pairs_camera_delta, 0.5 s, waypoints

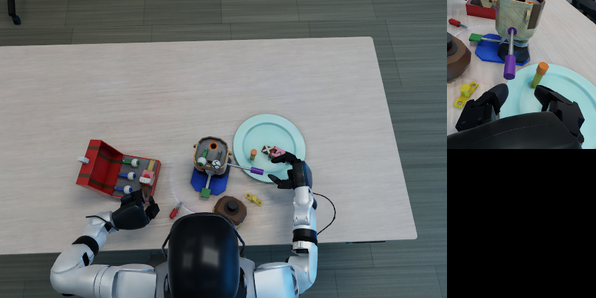R 151 61 1025, -83 -12 55, 23 -96 14, 34, tips -10 62 131, -12 103 130, -47 40 57. L -239 147 1007, 11 -55 83, 99 13 -4, 30, tips 3 65 123, 3 104 129, 45 46 56. Camera 1064, 1 -34 -94

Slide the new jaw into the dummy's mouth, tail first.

R: position x=-9 y=+15 z=-11 rotation rx=+7.8 ry=-10.6 rz=-0.2 grip=-3 thumb thumb_x=+0 thumb_y=-1 thumb_z=+0 index index_x=+0 index_y=+0 index_z=+0 | L: position x=-1 y=+2 z=+0 rotation rx=+0.5 ry=+0.1 rz=-0.1 grip=-3 thumb thumb_x=+0 thumb_y=+0 thumb_z=+0 index index_x=+0 index_y=+0 index_z=+0
